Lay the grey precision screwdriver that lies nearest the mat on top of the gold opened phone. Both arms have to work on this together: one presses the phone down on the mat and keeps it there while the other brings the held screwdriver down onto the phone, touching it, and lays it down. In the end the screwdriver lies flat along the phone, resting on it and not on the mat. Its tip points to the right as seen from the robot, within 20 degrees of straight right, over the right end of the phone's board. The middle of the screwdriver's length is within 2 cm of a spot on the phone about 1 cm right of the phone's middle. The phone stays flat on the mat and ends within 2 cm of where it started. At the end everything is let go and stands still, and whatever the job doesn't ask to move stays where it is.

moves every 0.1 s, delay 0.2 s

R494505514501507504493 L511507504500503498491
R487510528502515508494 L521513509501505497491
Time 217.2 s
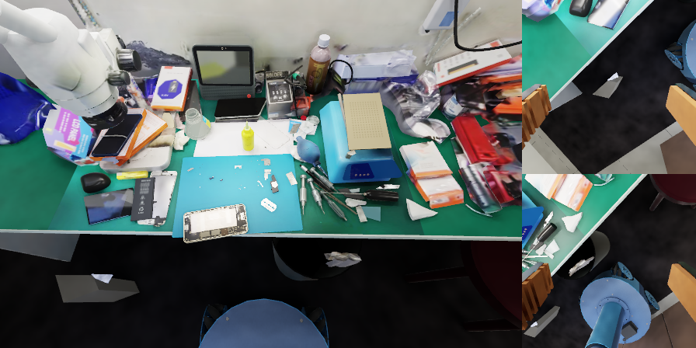C561 R623564256500595530569522431068 L380562260500595532572523434068

R474517536502521511492 L532520513501508495487
R463521541502525514493 L539525516500509493489
R456523538503526515491 L541527516500510493487
R452525533503526515493 L541528517501510494490
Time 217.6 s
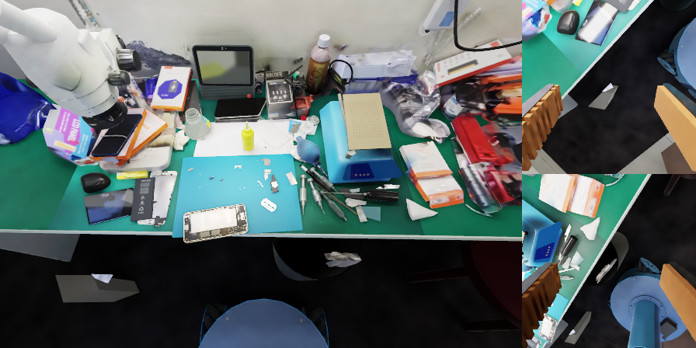C561 R615569268494594534545533417058 L390568264509594533567518428053

R449525528503525514492 L540528517501510493487
R447525526503526514493 L540528516500510493489
R446526524503526515491 L540529516500510493487
R446527521503525514493 L539530516500510494490
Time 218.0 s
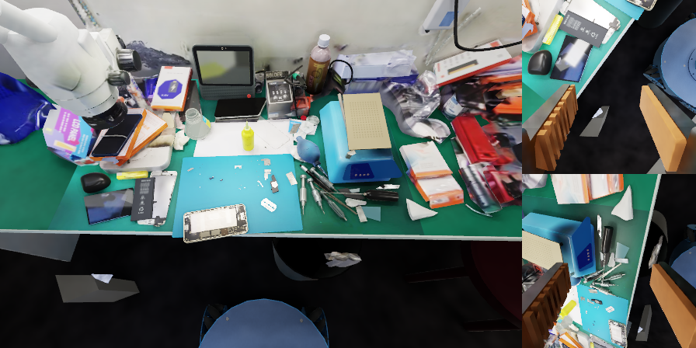C561 R595579283489590542498543410046 L407580270524592530557512419035

R446528519503525514492 L538531516500510494487
R444528518503526514493 L539532516501510493489
R444529516503526514491 L538533516501510493489
R444531515504525514493 L537533516500510493491
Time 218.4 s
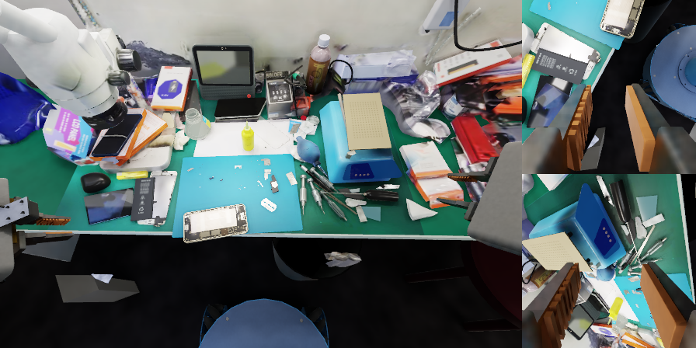C561 R574591293489585552452541422034 L424593276537590525545507411018

R445533513504525514493 L536534516500510493489
R445534512503525515495 L535536516500510493492
R446536510503525515500 L533537516500510493500
R448538509503526514500 L532539515500510493500
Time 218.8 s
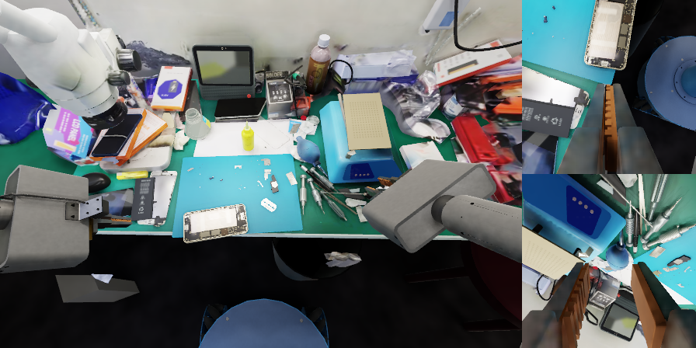C561 R551604301493579560417529452023 L438607283549585519531503405000

R452543507503526514500 L529541514500510493500
R456548505503526515500 L526543514500510493500
R471541501502520512500 L518535511500507494500
R484533498502514508500 L512527507500505496500
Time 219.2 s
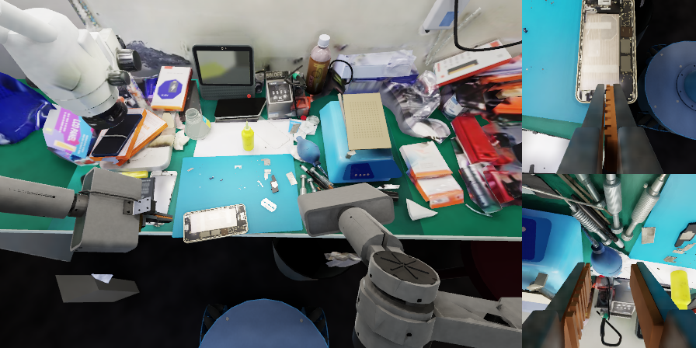C561 R532622306502576565401510491023 L450624289560579511516501401000

R494516499501507504500 L506513503500503498500
R497504498 L503503501
R499498500
hold
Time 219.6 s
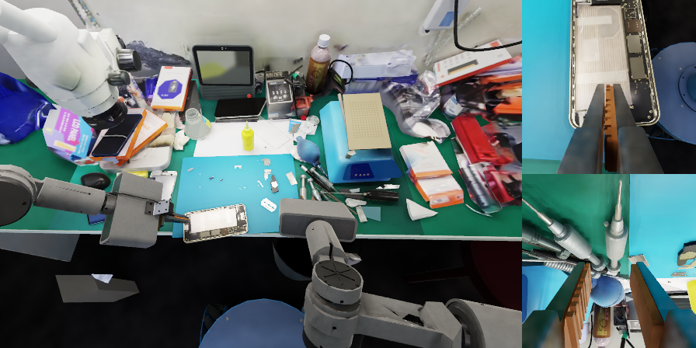C561 R527633306507575566400500510023 L454633292564576506510500401000

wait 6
R499503504 L500503501
R499507508501500500500 L501506501
R499510509 L501508501
R499511509502500500500 L500509501
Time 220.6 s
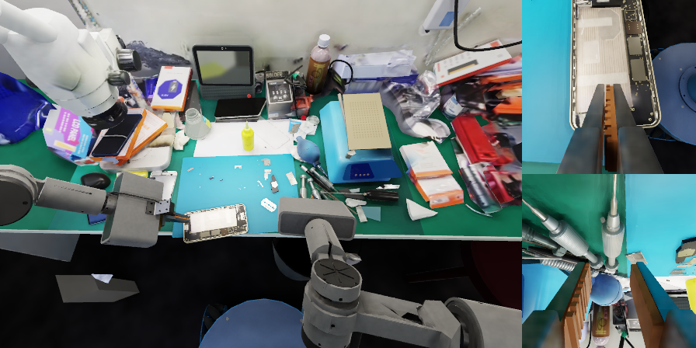C561 R526633307506574567400500509023 L455633292565576506510500400000

R499510508 L500509500
R500510507 L500508500
R500508505 L500507500
R500507504 L500506500
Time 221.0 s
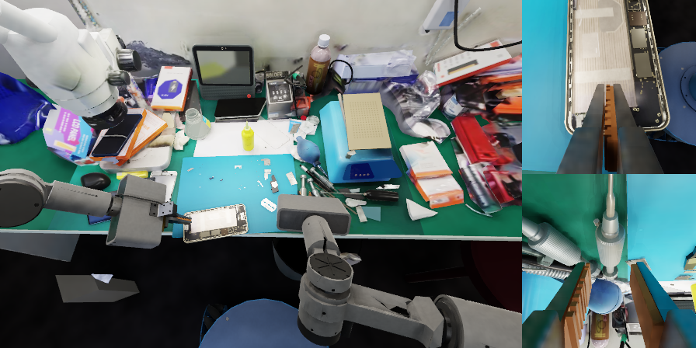C561 R526638311506573568400500509023 L455637292565576506510500400000

R500506503 L500504500
R500504502 L500503500
R500503501 L500502500
R500502501
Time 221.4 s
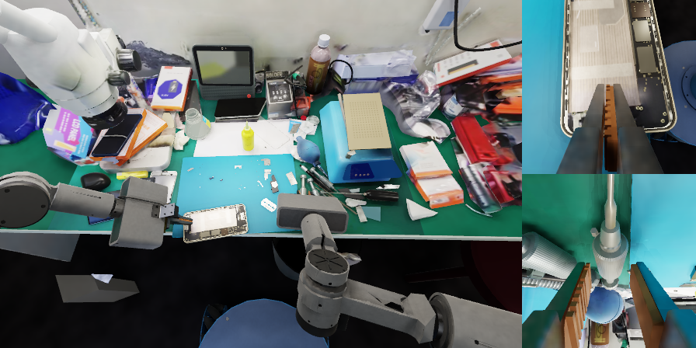C561 R526640313506573568400500510023 L455639292565576506510500401000

hold
hold
hold
hold
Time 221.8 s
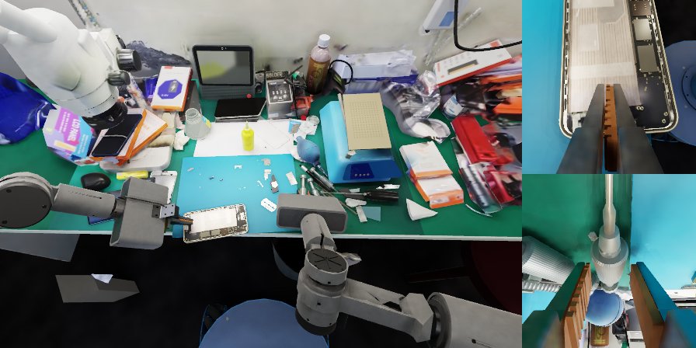C561 R526641313506573568400500510023 L455639292565576506510500401000

R500502500 L500503500
R500503500 L500505500
R500502500500500500487 L500504500
R500500500500500500487 L500502500
R500500500500500500491 L500502500
R500500500500500500491 L500502500
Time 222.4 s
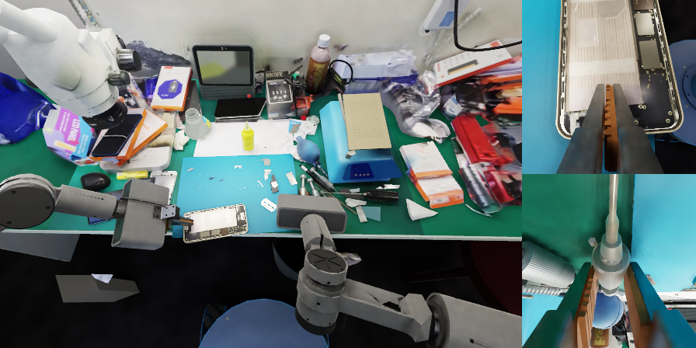C561 R526642313506573568400500509015 L455641292565576506510500400000

R500499500500500500492
R500497499 L500502500
R500490495
R500484491
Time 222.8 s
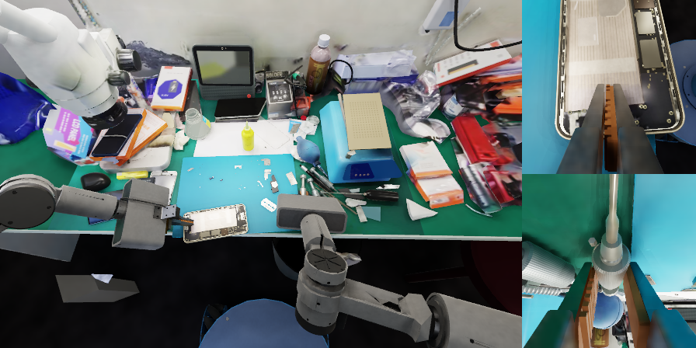C561 R526642313506573568400500509015 L455641292565576506510500401000

R500477487
R499472484
R494480484501489499490
R489489486501479497490
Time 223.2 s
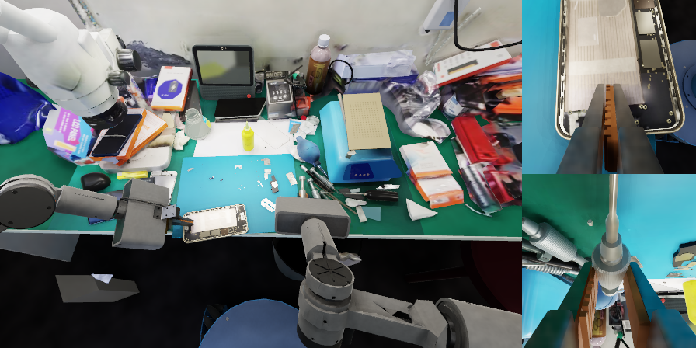C561 R525634308505573568400500508015 L455641292565576506510500401000

R485494488502474496490
R479495488502471497490
R477497488502470497490
R477498490502470497490
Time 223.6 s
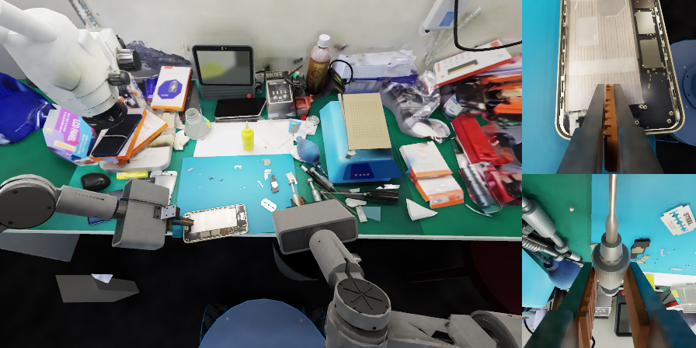C561 R518629302487572568403505476015 L455641292565576506510500401000

R476499492502470497490
R475499493502470497490
R474500494502471497490
R474500494502471497490
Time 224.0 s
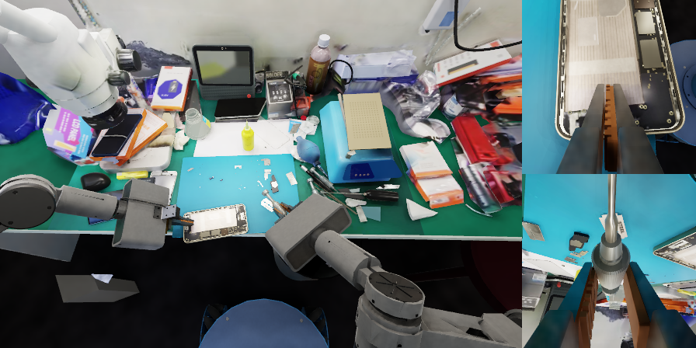C561 R507628297460571558425511435015 L455641292565576506510500401000

R474500495501470497490
R473500496501470497490
R472501497501471498490
R472502497501471498490
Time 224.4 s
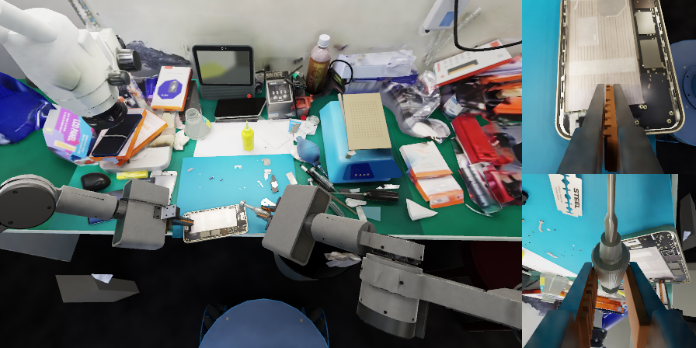C561 R497629296443573537463518409015 L455641292565576506510500401000

R477500498500478498490
R482499498500484498490
R490500498500492499490
R496500498
